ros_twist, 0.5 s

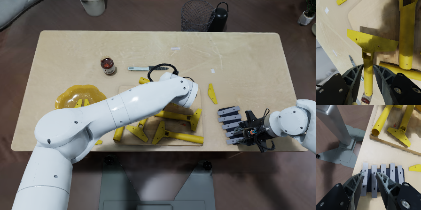R 372 -299 59, 1 37 -93, 93 35 14, 27. L 532 -7 89, 43 11 -90, -87 30 -39, 23. Camera 154 11 851, 38 1 -93, 6 -100 2

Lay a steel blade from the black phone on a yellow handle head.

right_twist: {linear: {x: -0.003, y: -0.021, z: -0.010}, angular: {x: -0.03, y: 0.13, z: -0.11}}
right_gripper: {position: 0.027}
left_twist: {linear: {x: 0.011, y: -0.052, z: -0.008}, angular: {x: -0.01, y: -0.04, z: 0.15}}
left_gripper: {position: 0.013}
